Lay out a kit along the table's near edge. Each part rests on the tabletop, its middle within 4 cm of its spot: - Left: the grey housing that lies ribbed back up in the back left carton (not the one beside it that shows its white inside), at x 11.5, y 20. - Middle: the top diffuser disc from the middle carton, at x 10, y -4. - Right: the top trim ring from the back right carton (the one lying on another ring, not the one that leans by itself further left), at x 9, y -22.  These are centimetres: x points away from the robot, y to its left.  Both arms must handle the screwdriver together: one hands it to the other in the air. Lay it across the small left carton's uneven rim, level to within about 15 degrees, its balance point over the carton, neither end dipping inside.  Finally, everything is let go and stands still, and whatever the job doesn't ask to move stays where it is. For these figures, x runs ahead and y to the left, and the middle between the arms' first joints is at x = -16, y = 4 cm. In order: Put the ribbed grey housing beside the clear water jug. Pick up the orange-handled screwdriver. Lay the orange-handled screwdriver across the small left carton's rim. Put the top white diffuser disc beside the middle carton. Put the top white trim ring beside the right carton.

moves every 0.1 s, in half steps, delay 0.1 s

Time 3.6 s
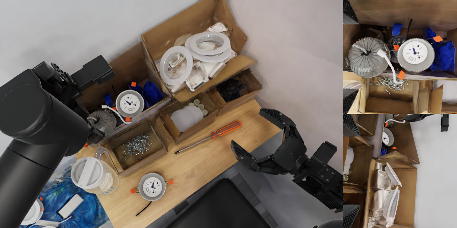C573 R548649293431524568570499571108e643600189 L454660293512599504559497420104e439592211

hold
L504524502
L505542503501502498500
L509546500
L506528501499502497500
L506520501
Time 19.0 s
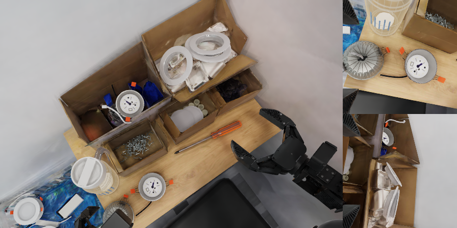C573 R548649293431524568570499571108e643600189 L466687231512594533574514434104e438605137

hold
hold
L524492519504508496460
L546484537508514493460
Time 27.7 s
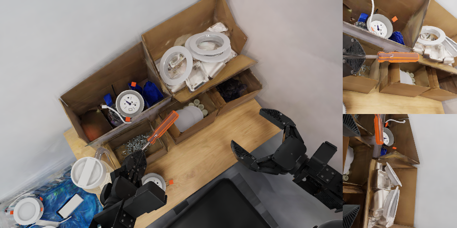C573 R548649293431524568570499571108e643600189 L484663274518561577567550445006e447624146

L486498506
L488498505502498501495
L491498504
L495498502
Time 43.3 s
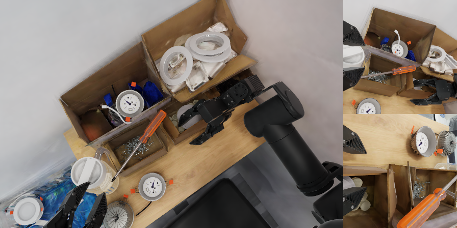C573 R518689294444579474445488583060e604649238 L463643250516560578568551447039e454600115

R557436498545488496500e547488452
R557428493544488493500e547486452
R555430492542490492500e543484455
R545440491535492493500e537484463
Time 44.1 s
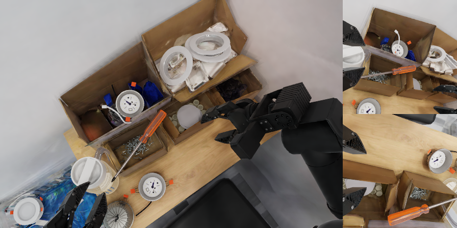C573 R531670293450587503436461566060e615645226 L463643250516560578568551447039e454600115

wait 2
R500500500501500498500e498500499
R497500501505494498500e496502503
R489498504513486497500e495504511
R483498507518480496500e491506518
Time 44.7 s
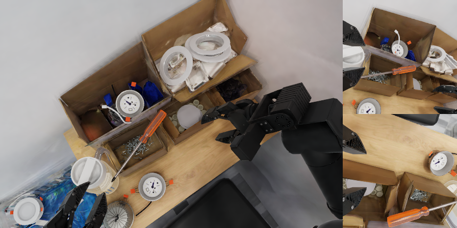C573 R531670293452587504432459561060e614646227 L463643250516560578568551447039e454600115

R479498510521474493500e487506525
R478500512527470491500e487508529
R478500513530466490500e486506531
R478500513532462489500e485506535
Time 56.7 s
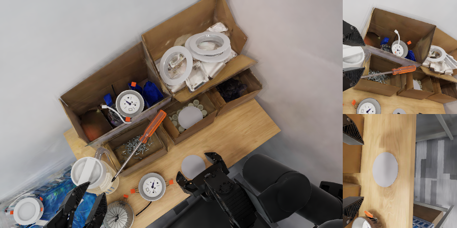C573 R520683267471585544423506437088e611647230 L463643250516560578568551447039e454600115

R496426498521462502500e497502537
R498452504517478502500e499502524
R499478502508490502500e501500512
R499494497
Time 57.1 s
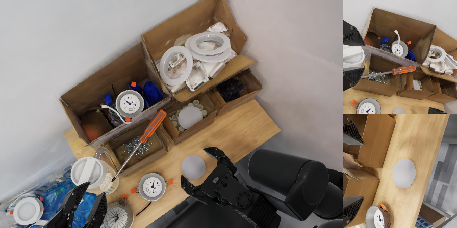C573 R519673267462580547435513425088e611647236 L463643250516560578568551447039e454600115

hold
hold
hold
R501500498500500500460
R501502498500500500460
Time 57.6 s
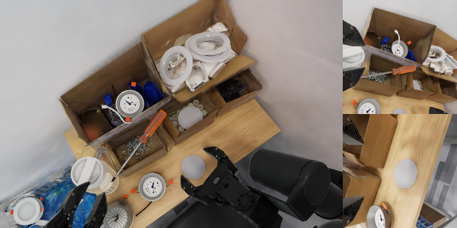C573 R519673267462580547435513425083e611647236 L463643250516560578568551447039e454600115

R501502498498500499460
R501500498498500499475
R499500502500500500488
R499500502500500500495
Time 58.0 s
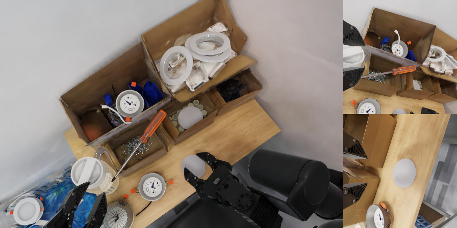C573 R519673266462580546435513425041e611647236 L463643250516560578568551447039e454600115

hold
hold
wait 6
R496498498e501500503
R487494495498496504500e496502507
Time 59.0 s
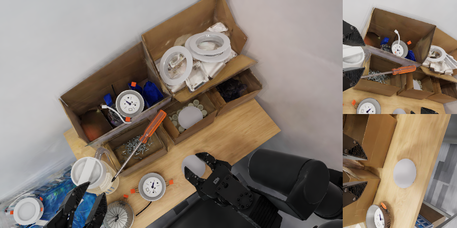C573 R519673267462580547435513425040e610647237 L463643250516560578568551447039e454600115

R471490487496492507500e488504514
R458484481495490509500e480504526
R445478472495486511500e470506537
R436474467495482511500e462506544
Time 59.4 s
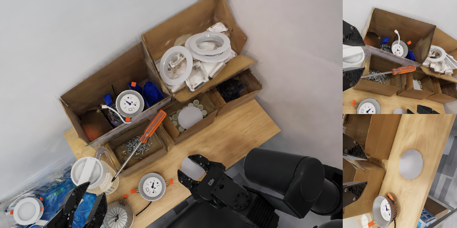C573 R511670263455579541440507421040e606648241 L463643250516560578568551447039e454600115

R430470462494480512500e456504552
R428464457494478512500e450500560
R428462448493474510500e443496568
R430464447496470507500e436490573
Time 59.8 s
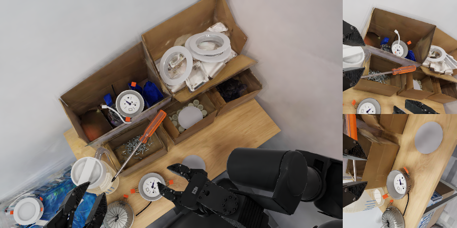C573 R497663253443577528453497412040e597648252 L463643250516560578568551447039e454600115

R438466446497470505500e434482577
R447470444497468501500e433474580
R457476447500468496500e431464584
R468484457505470491500e430454586
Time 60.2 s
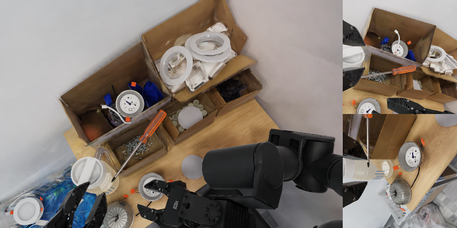C573 R487657241438577512474493404040e584643267 L463643250516560578568551447039e454600115

R480494465506472488500e433444585
R490502479509476482500e433432583
R500510496514480478500e434422581
R507516517517484475500e439410577
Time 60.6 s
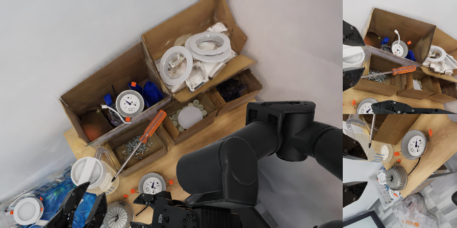C573 R485657235447584504491499400040e570631283 L463643250516560578568551447039e454600115

R512520538522490471500e443402572
R517520560523498469500e447394565
R519516581527506469500e455386558
R523510601530512468500e463380551
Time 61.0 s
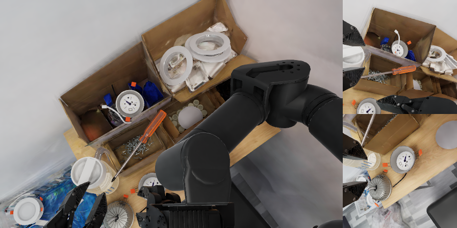C573 R489661244467593514495514401040e560611295 L463643250516560578568551447039e454600115

R523498619531520469500e470376541
R524484635532528472500e478374534
R523470644534532477500e487372525
R525456649534538481500e495374518
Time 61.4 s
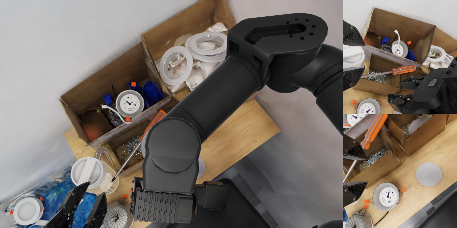C573 R494659267491593537484535408040e555587302 L463643250516560578568551447039e454600115

R526442648532542485500e503376508
R527428646530546489500e508380502
R527416641530546493500e513386493
R529408633530546497500e517392488
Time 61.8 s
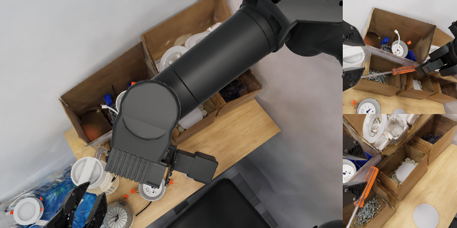C573 R500646295515583554462555425040e556564303 L463643250516560578568551447039e454600115

R532404624529548501500e522400484
R532402610524546505500e525408481
R534400598523544507500e529416479
R531404585520540510500e527426478
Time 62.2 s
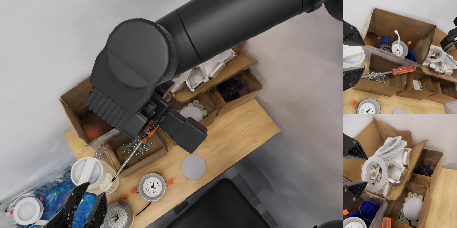C573 R506628316532574559441564451040e560546300 L463643250516560578568551447039e454600115

R530410573518536509500e527436478
R527420561515532510500e524446479
R526432547513528509500e523456480
R521446538511522510500e519466485
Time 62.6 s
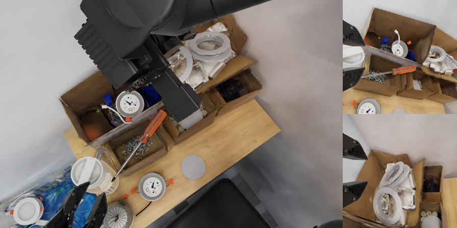C573 R511612328540571558428564473040e564535296 L463643250516560578568551447039e454600115

R516460526508516506500e517476488
R510478516504510504500e510486494
R505492507e505494498
R503498504
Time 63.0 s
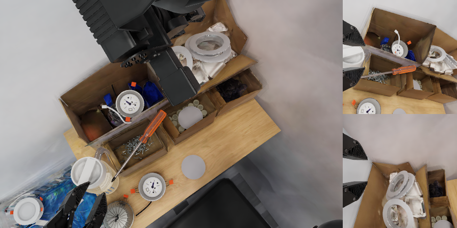C573 R513606331543570558424562481040e566531294 L463643250516560578568551447039e454600115

hold
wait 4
R512520508496508500500e500506504
R543566526487528503500e500518513
R580616550482552504500e501534525
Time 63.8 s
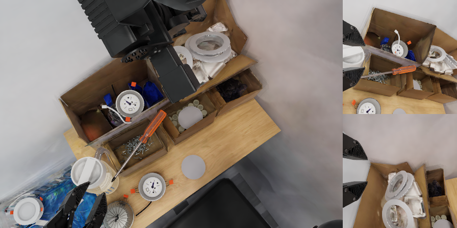C573 R516611333545573551422560484040e566533295 L463643250516560578568551447039e454600115

R615640569484568505500e503546530
R629636577491572504500e504548531
R623606571500562500500e506542528
R587566549503540499500e504530518
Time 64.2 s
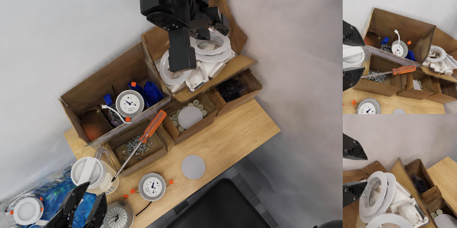C573 R539637347559578520419556518040e567539300 L463643250516560578568551447039e454600115

R541528521503516499500e503512508
R511506505
hold
hold
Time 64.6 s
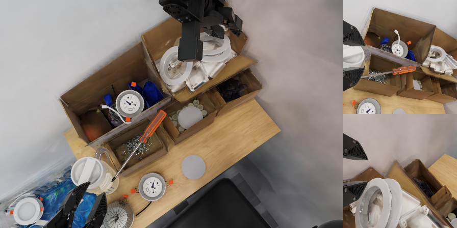C573 R544640350560578517421556524040e567543302 L463643250516560578568551447039e454600115

hold
R498522495e494510504
R496558487e487528509
R497568480e484534510
R499540484e488522505
R498510495
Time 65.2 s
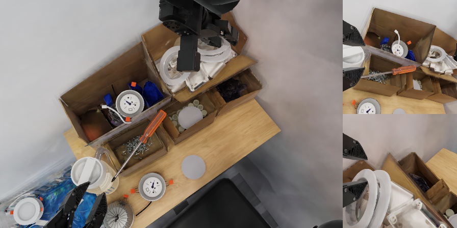C573 R543650347560578517421556525040e566546303 L463643250516560578568551447039e454600115

hold
hold
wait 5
R501502498498500499461
R501500498498500499461
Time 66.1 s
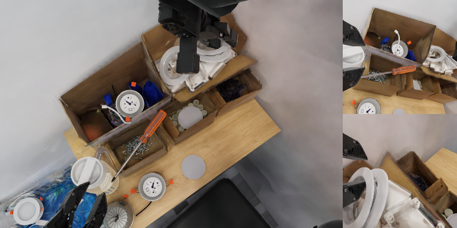C573 R543650347560578517421556524030e565546303 L463643250516560578568551447039e454600115

R501500498500500500471
R500500500500500500477
R500500500500502500477
R500500500500502500477
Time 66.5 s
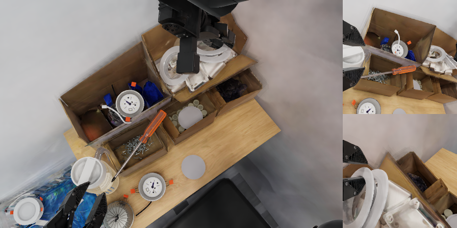C573 R543650347560578517421556524025e565546303 L463643250516560578568551447039e454600115

hold
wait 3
R503472504e507484495
R507420508e522456487
R508402511e527446482
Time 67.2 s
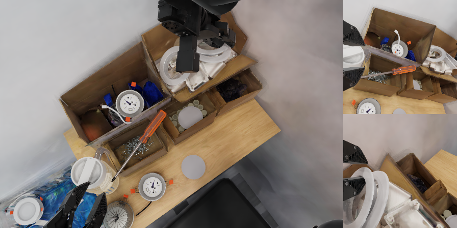C573 R544644347561577516422557524025e566544302 L463643250516560578568551447039e454600115

R504442509e519466489
R504484502
R505500498
hold
